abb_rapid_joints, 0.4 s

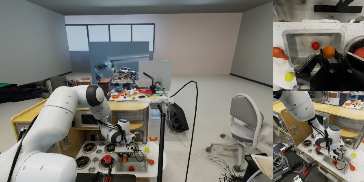R joints 0 52 -15 -111 33 160 -45, 546 -178 59, 0 0 -100, -7 100 0, 39. Camera -281 -329 884, 95 7 -30, 8 -100 0
MoveAbsJ [-0.3,52.1,-14.5,-111.2,32.9,160.1,-44.8], vmax, fine, tool0;
g_MoveTo 38.9;

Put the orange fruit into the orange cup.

MoveAbsJ [14.9,41.0,-17.5,-120.1,28.6,157.5,-34.9], vmax, fine, tool0;
g_MoveTo 0.0;
